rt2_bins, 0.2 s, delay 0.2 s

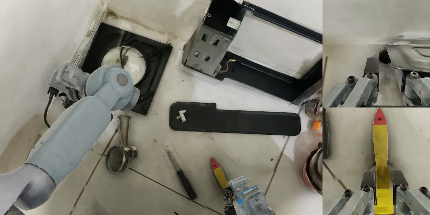R 220 -119 15, 43 19 -88, 40 -92 0, 15. L 478 298 22, 22 51 -83, 92 -40 0, 19. Camera 107 50 1188, 27 -1 -96, -2 -100 0

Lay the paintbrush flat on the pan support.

0 132 133 150 132 123 131 255 123 119 143 130 127 128 255
